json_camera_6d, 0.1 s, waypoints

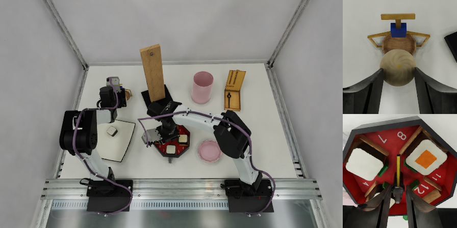R -1 111 972, -16 59 79, -52 -73 44, 20. L -277 -83 1097, 3 -49 87, 100 -1 -4, 46. Camera 970, -3 -49 -87
{"right": {"position": [-0.001, 0.111, 0.972], "rotation": [-0.841, 0.342, -0.419, -0.517, -0.734, 0.439], "gripper": 0.020}, "left": {"position": [-0.277, -0.083, 1.097], "rotation": [-0.029, -0.870, -0.492, 0.999, -0.011, -0.038], "gripper": 0.046}}

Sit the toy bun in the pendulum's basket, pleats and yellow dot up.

{"right": {"position": [0.000, 0.112, 0.972], "rotation": [-0.839, 0.344, -0.421, -0.521, -0.732, 0.439], "gripper": 0.000}, "left": {"position": [-0.277, -0.095, 1.100], "rotation": [-0.024, -0.858, -0.514, 0.999, -0.008, -0.034], "gripper": 0.039}}
